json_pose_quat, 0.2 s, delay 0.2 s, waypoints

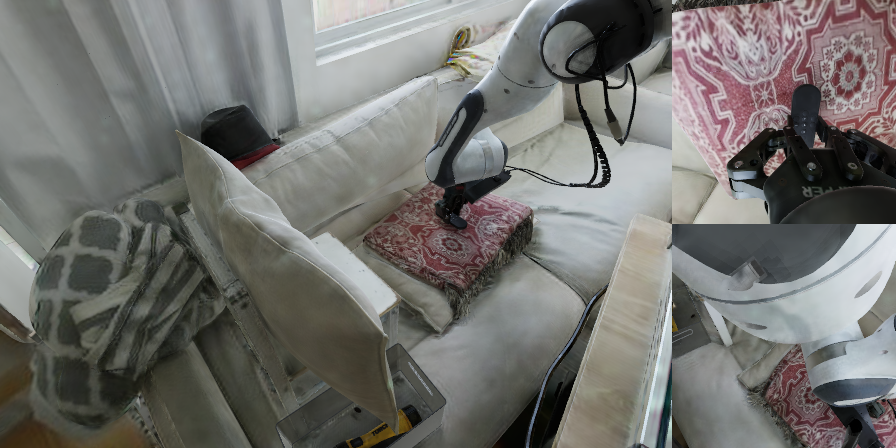R 535 -277 156, -3 -3 -100, 26 96 -4, 37. Camera 253 535 925, 49 -52 -69, -77 -64 -6
{"arm": {"position": [0.535, -0.277, 0.156], "rotation": [0.010, -0.132, -0.991, 0.017], "gripper": 0.037}}

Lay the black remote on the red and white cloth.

{"arm": {"position": [0.541, -0.284, 0.157], "rotation": [0.005, -0.126, -0.992, 0.015], "gripper": 0.006}}
